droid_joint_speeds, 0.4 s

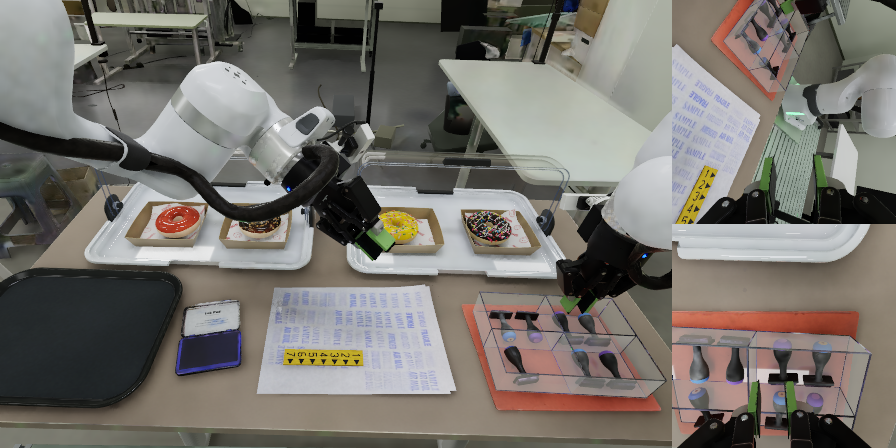R joints 16 -31 -19 -160 -8 130 5, 349 -407 83, 0 6 -100, 2 -100 -6, 24. L joints -24 4 -9 -121 -65 108 42, 344 -67 203, -46 -73 -50, -41 -32 85, 37. Camera -65 3 573, 78 -1 -63, 1 -100 3

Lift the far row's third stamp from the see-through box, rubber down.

[0.00, -0.02, -0.16, 0.00, 0.07, -0.01, -0.21, 0.73, 0.00, 0.00, 0.00, 0.00, 0.00, 0.00, 0.00, 0.57]
